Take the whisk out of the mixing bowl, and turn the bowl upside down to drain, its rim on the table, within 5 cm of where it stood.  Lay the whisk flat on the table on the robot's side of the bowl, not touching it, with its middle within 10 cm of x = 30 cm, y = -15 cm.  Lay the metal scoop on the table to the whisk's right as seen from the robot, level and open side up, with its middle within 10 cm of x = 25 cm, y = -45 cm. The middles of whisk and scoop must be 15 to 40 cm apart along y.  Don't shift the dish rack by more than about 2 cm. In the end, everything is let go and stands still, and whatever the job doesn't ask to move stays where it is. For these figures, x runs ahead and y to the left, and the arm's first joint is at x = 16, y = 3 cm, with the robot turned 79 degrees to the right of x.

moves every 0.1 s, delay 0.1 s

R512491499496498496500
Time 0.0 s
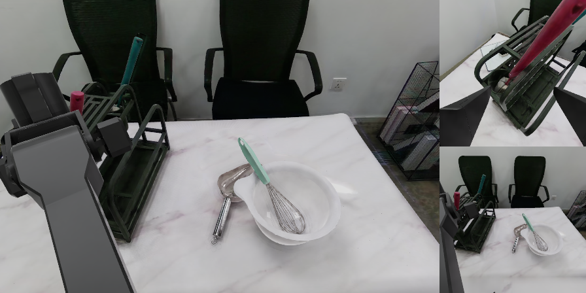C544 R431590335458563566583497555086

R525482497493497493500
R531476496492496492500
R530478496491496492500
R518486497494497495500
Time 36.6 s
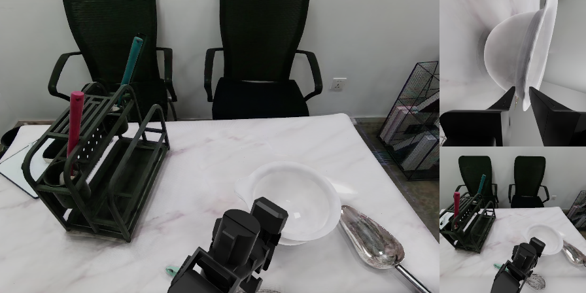C544 R532628317565544563523411539012

R500501500500501500494
R500501500499500500495
R500500500500500500494
hold
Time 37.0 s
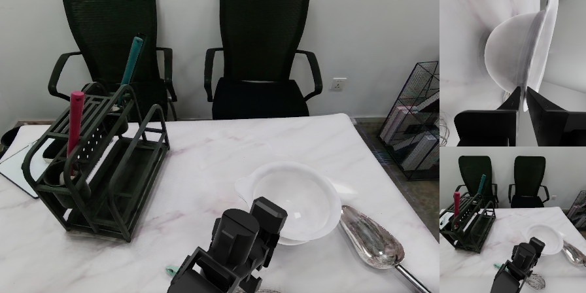C544 R531628317565544562523411539005

hold
hold
hold
R500482500505499495495
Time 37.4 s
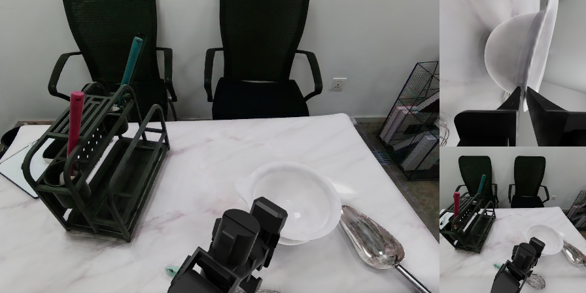C544 R531628317565544563523411539005

R499466500511498490495
R499458500514498487495
R499457499514498486495
R500474499508499492495
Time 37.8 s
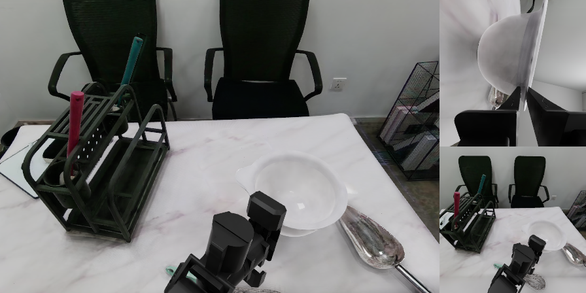C544 R532616317568526569510404526005

R500491500502500497495
hold
hold
hold
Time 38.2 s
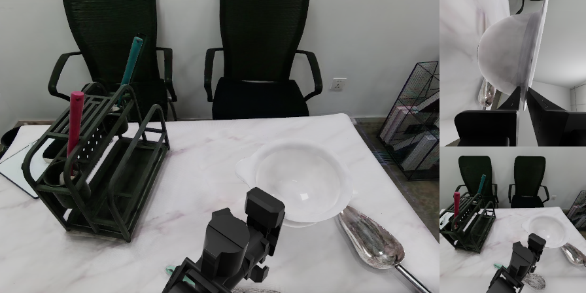C544 R531612317568520570505403523005

R500498499
hold
hold
R500500500508501508495
R500500500516503516495
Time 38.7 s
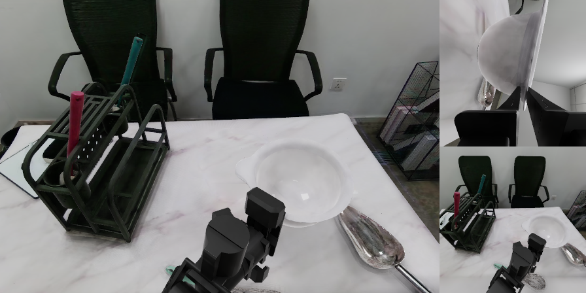C544 R532612317568520570507403521005

R500500500525506525495
R500500500529507529495
R500499500533508533495
R500500500534508535495
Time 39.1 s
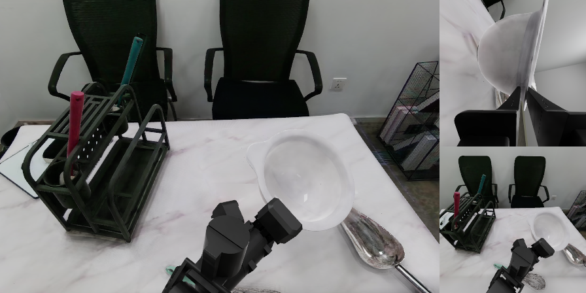C544 R532612317568520570540410486005

R500500500535508535495
R500500500535508535495
R500501500534508535495
R500500500535508535495
